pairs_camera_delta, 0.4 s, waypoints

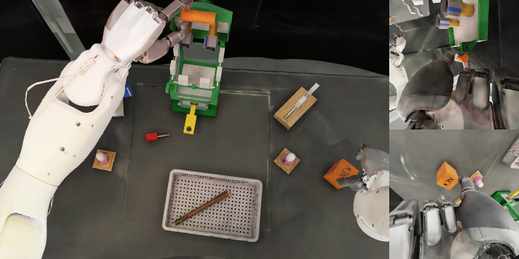R 383 104 860, 0 30 95, -68 70 -22, 66, tips -57 -57 201, -55 -136 201, -25 -77 96, -5 -80 91, 13 -87 82. L -15 -217 674, 71 -45 55, 7 -73 -68, 18, tips -43 81 194, -43 109 194, -25 77 98, -4 79 93, 14 85 83. Camera 950, 0 -30 -95

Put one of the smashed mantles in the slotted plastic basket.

R: position x=+0 y=+0 z=+0 grip=+2 index index_x=+0 index_y=+0 index_z=+0 | L: position x=+1 y=-5 z=+2 rotation rx=-0.6 ry=-0.3 rz=+0.1 grip=-18 index index_x=+0 index_y=+0 index_z=+0 ring ring_x=+0 ring_y=+0 ring_z=+0
